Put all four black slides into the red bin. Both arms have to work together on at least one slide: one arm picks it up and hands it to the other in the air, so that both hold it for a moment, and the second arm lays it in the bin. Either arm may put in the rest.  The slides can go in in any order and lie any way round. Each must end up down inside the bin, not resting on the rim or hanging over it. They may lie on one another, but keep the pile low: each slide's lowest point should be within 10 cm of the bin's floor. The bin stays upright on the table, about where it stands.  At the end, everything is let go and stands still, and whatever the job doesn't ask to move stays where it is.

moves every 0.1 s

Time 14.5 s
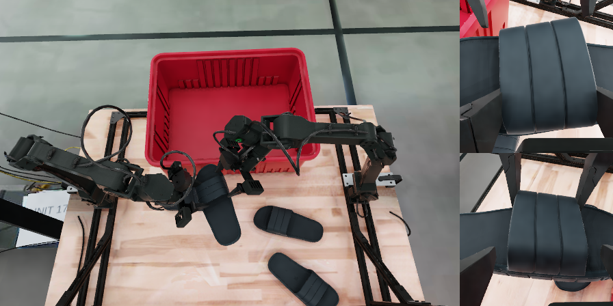C565 R492693315439571463460513591080 L480699308580558511525484405062

R497505498
R497504498
R498504498
R498505498
R497505499
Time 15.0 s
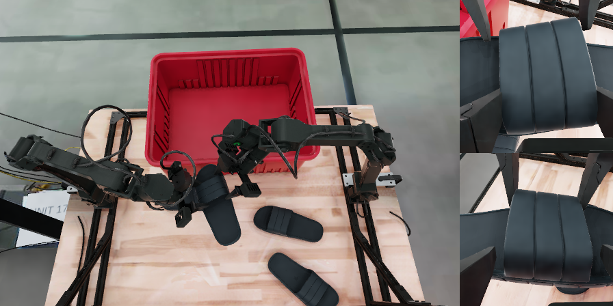C565 R491695314439571464461513591080 L480699308580558511525484405062

R498504498
R498504498
R498504499
R497504499500501500500
R498504499
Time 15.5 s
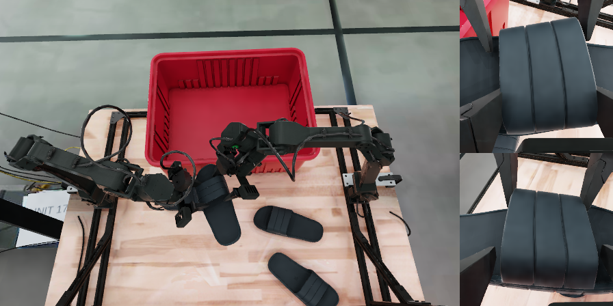C565 R489697313439570464461513591080 L480699308580558511525484405062

R498504498
R497503498
R498502499500500500460
R499500500500500500460
R500499500500500501460
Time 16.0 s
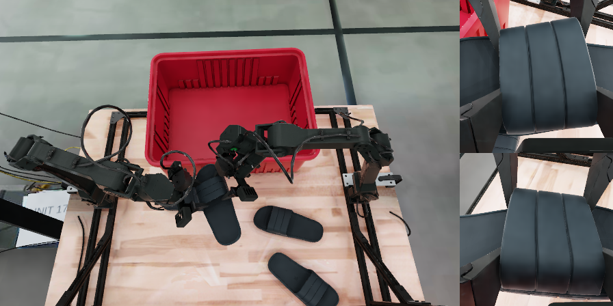C565 R489698312439571464462513591063 L480699308580558511525484405062

R500500500500500501460
R500500500500500500460
R500500500500501499460
hold
hold
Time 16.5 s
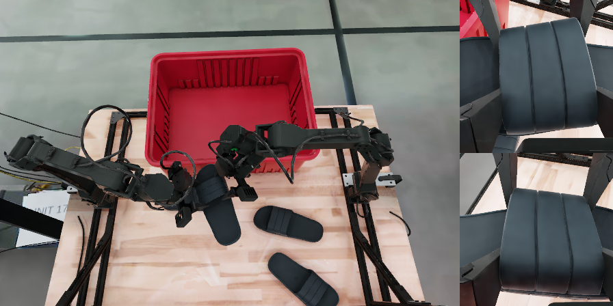C565 R489698312439571464462513591062 L480699308581558511525484405062

hold
hold
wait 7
L500500500501500500519
L499500500501500500519
L499499500500500500517
